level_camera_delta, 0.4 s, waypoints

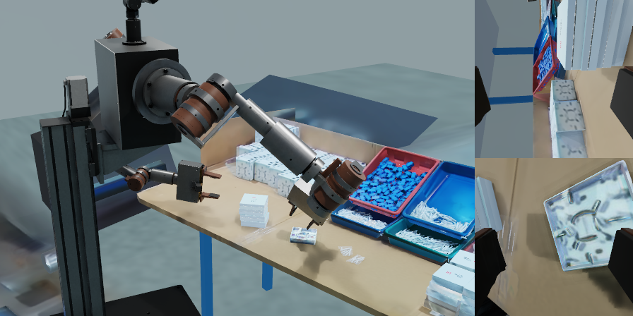R 215 828 1679, -22 83 51, 76 47 -44, 65. L -76 794 1872, 97 10 -21, -10 99 2, 72. Base. Camera 910, 0 34 94, 100 0 0

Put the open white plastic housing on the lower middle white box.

R528506493473470460495 L500500500 B500500500
